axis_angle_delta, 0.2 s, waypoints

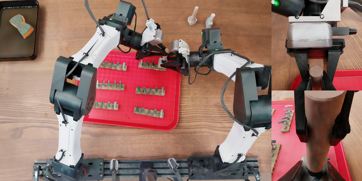R 373 -83 84, 14 91 -39, 98 -17 -5, 28. L 382 -72 148, -23 -91 -34, -97 21 9, 13. Camera 20 34 891, 29 -1 -96, -3 -100 0

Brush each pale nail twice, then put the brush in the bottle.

right position: 0.0 0.0 0.0; rotation: 0.08 0.84 -0.54 0.2; gripper: 0.0
left position: -0.3 0.5 5.1; rotation: -0.32 -0.94 0.11 4.9; gripper: 0.0
